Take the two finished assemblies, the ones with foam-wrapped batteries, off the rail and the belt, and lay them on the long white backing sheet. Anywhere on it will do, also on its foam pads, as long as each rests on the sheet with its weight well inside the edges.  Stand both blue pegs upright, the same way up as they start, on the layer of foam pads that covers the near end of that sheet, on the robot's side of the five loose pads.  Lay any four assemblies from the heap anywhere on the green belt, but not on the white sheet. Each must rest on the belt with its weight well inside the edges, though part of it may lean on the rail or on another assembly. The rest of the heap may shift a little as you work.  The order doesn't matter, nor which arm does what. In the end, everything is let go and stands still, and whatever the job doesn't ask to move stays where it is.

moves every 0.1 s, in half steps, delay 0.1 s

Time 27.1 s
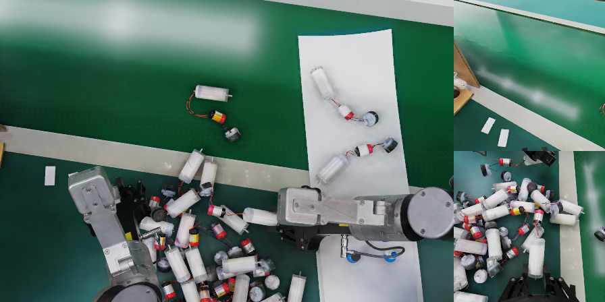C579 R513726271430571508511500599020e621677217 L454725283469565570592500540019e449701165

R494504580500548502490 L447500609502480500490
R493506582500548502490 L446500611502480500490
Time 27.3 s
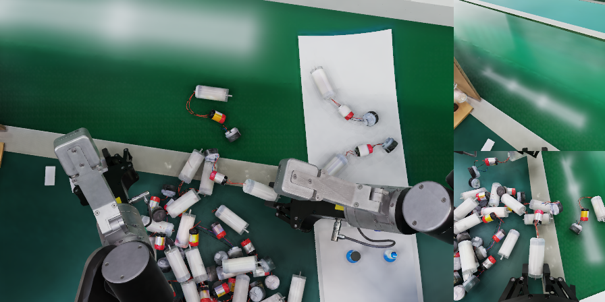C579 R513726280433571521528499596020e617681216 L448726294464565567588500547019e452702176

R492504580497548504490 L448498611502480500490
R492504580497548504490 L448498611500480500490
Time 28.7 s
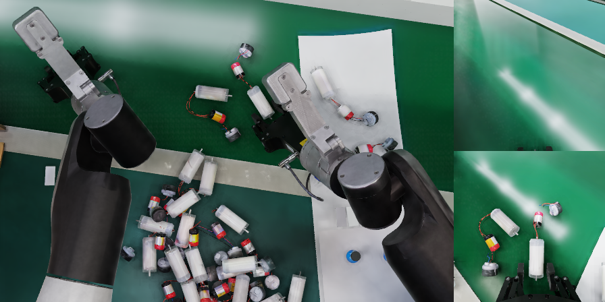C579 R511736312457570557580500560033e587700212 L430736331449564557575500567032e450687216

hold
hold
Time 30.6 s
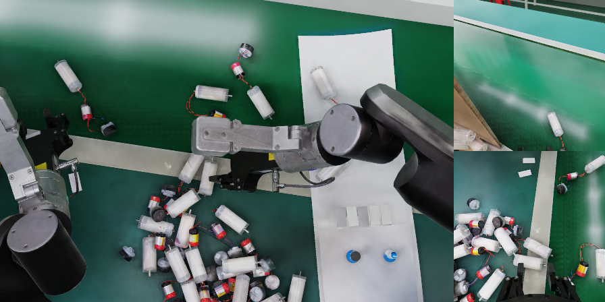C579 R491723287438578495492500600033e598673247 L428715301471561573593500537032e426694181

R477488478504450488500
R479488479504450490500
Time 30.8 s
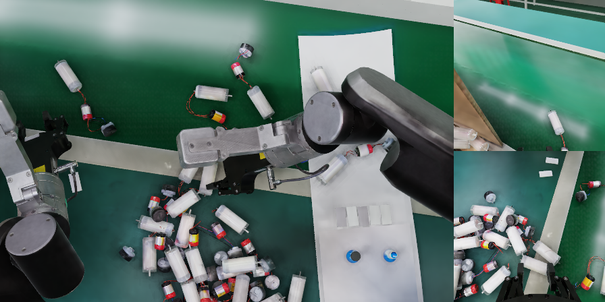C579 R489722284443581484473500596033e594668252 L428715301471561573593500537032e426694181

R481488479505452491500
R483490477505454491500
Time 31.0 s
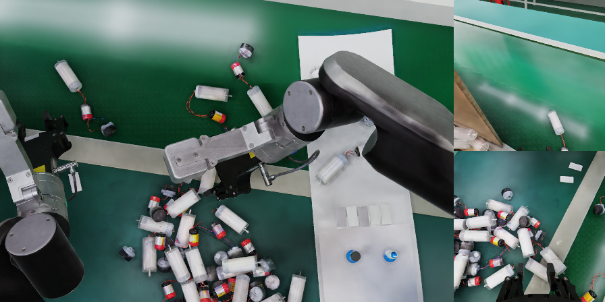C579 R488722282448582477461500592033e590666256 L428715301471561573593500537032e426694181

R486490484505464493500e461452532
R489492490505474495500e471452528
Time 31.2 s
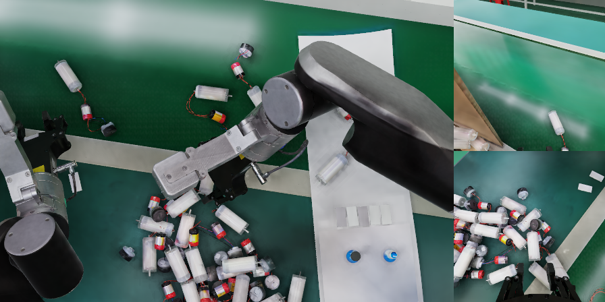C579 R487721279454584471447500585033e585662259 L428715301471561573593500537032e426694181

R498494500505488497500
R498496498
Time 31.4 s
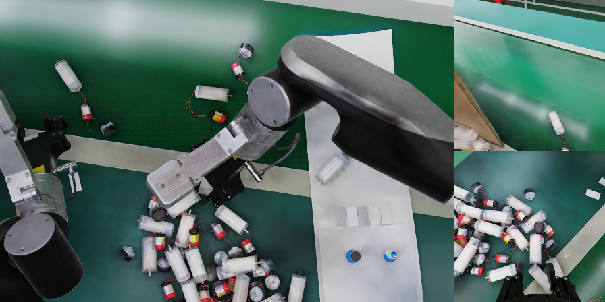C579 R486720279458586469440500580033e583658261 L428715301471561573593500537032e426694181

hold
hold
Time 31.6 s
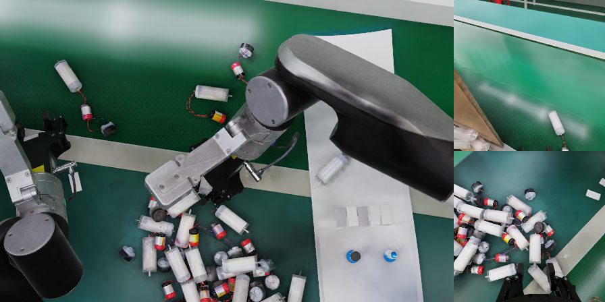C579 R486720279458586469440500580033e583657261 L428715301471561573593500537032e426694181

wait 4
R494518497
R488536496
R485548492
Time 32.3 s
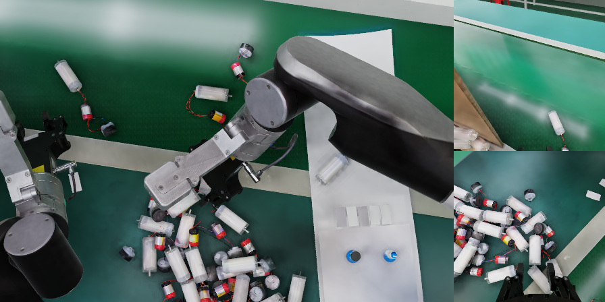C579 R485722279458585469440499580033e582658261 L428715301471561573593500537032e426694181

R483550491e477500505
R485544490e479494505
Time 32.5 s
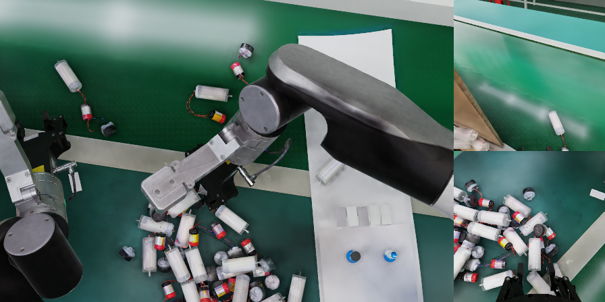C579 R483728277458585469440500580033e580659261 L428715301471561573593500537032e426694181

R492536497
R492524497
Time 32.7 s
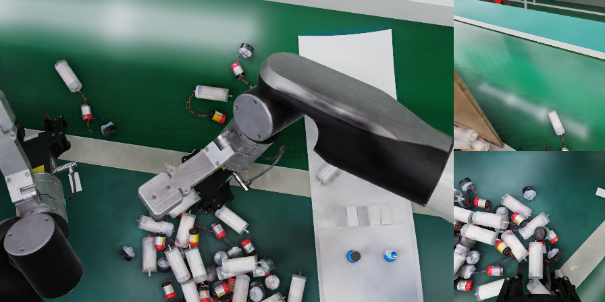C579 R482732277458586469440499580033e579659261 L428715301471561573593500537032e426694181

R496518497
R498508500500498500467
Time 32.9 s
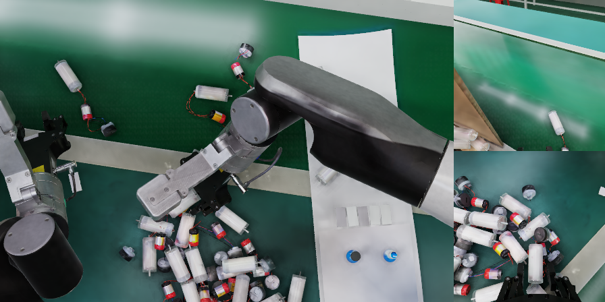C579 R482734277458585469440500580033e578660261 L428715301471561573593500537032e426694181

R498504500500498500467e493492503
R498502500500498498480e495492503
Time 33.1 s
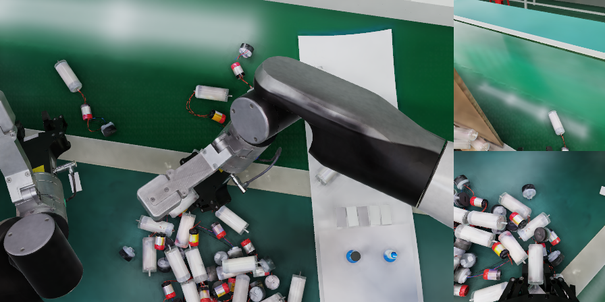C579 R482734277458585469440500580020e578660261 L428715301471561573593500537032e426694181

R500502500500498498481
R500502500500500500481
